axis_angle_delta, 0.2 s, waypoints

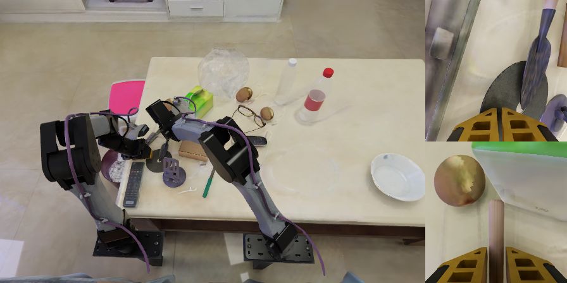R 448 132 35, 70 9 -71, -19 -93 -31, 11. L 305 215 14, 11 -58 -81, -16 -81 56, 0. Camera -134 -48 822, 53 3 -85, 3 -100 -2

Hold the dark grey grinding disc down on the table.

right position: 0.6 0.4 0.6; rotation: 0.64 -0.75 -0.19 2.6; gripper: 0.4
left position: 0.1 0.5 -1.0; rotation: 0.97 0.11 -0.23 2.2
